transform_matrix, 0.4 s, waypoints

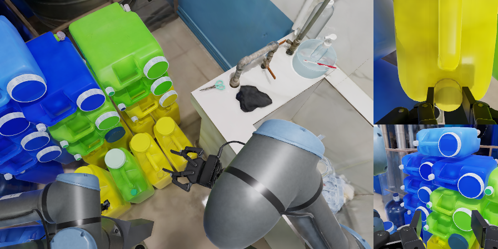R 293 129 117, 16 97 -17, 99 -17 0, 58. L 70 493 -461, 0 0 -100, 75 -66 0, 33. Camera 154 27 877, 34 9 -94, 20 -98 -2
right matrix: 0.029 0.986 0.165 0.293 0.170 -0.167 0.971 0.129 0.985 0.000 -0.172 0.117; gripper: 0.058
left matrix: 0.657 0.754 0.004 0.070 0.754 -0.657 -0.002 0.493 0.001 0.005 -1.000 -0.461; gripper: 0.033

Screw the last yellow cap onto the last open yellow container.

left matrix: 0.980 0.198 0.002 0.069 0.198 -0.980 0.005 0.494 0.002 -0.004 -1.000 -0.461; gripper: 0.000
